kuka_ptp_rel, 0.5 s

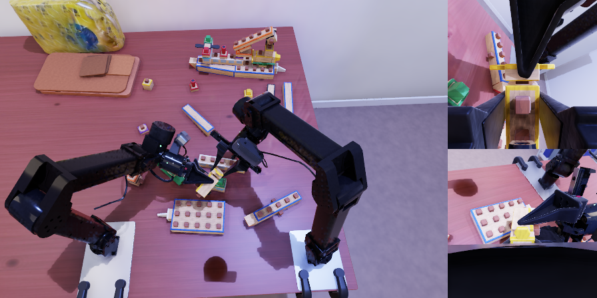R joints 33 105 85 -77 -52 -127, 191 -15 154, -50 61 -62, 49 78 38, 31. L joints -32 89 39 1 72 -12, 170 10 139, -31 -92 -25, -56 -4 82, 31. Camera -110 -43 851, 47 2 -88, 4 -100 0

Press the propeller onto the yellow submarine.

R: PTP_REL {A1 1.18, A2 0.04, A3 -0.83, A4 0.78, A5 -0.51, A6 0.70}
R: GRIP(0.0)
L: PTP_REL {A1 0.18, A2 0.14, A3 1.06, A4 0.64, A5 -0.27, A6 0.09}
L: GRIP(0.0)
